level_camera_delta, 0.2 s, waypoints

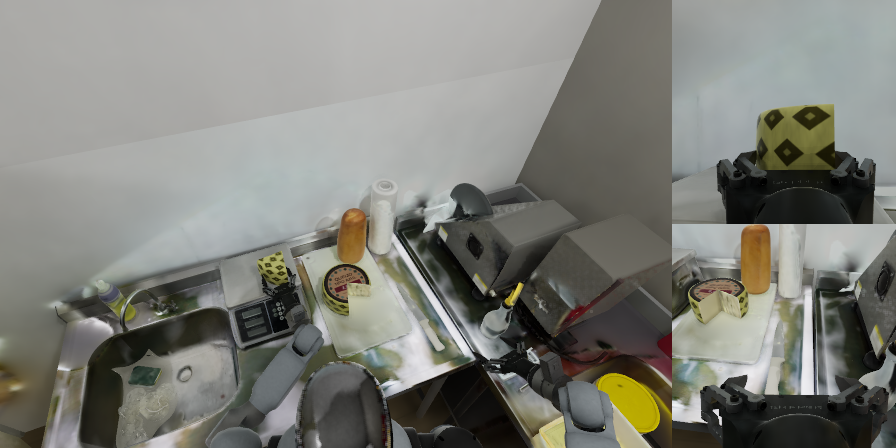R 442 1010 443, -34 57 74, 90 -2 43, 102. L -260 1028 748, -48 -16 86, 87 3 49, 85. Camera 1243, -1 72 69, 100 2 0

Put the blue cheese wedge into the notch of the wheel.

L526468502490529509459
